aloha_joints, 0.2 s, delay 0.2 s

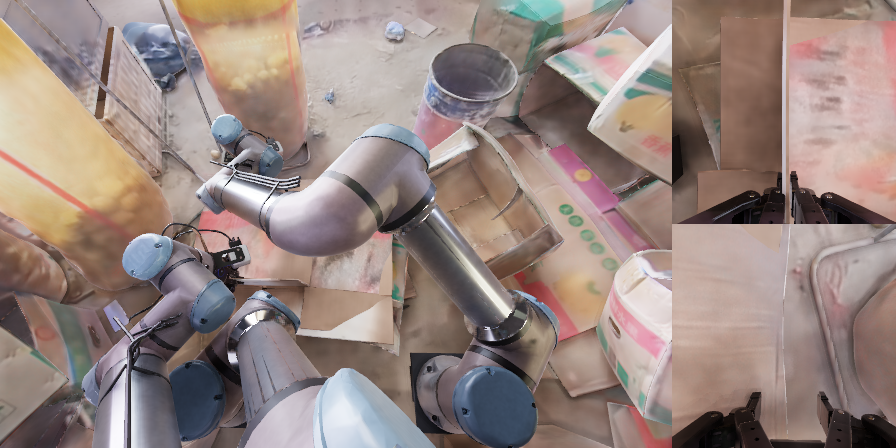R joints -38 -148 -64 -54 78 144, 643 271 123, 19 -9 -98, 98 -2 19, 58. L joints -38 -60 -160 -53 80 -213, 249 280 213, 11 -15 -98, 99 -5 12, 5. Camera 75 0 941, 43 2 -90, 2 -100 -2
[-0.657, -1.039, -2.789, -0.923, 1.397, -3.721, 0.06, -0.663, -2.583, -1.121, -0.951, 1.361, 2.510, 0.67]

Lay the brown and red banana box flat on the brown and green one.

[-0.657, -1.039, -2.789, -0.923, 1.397, -3.721, 0.00, -0.662, -2.597, -1.122, -0.934, 1.362, 2.511, 0.66]
